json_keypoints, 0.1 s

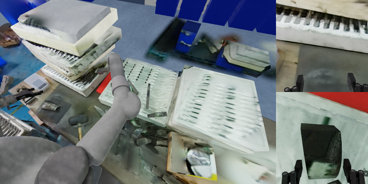R 602 -244 132, 14 8 -99, 99 -6 14, 64. L 466 319 201, 79 -23 -57, -27 -96 2, 71. Camera 30 -406 888, 53 0 -85, 1 -100 1
{"right": {"points": [585.0, -253.7, 250.0, 560.8, -241.8, 125.7, 644.0, -246.7, 137.5]}, "left": {"points": [370.8, 347.4, 269.0, 453.3, 275.9, 201.7, 477.9, 363.0, 200.1]}}

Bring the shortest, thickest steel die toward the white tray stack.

{"right": {"points": [585.9, -246.8, 236.6, 563.6, -235.3, 112.6, 643.0, -239.6, 123.9]}}
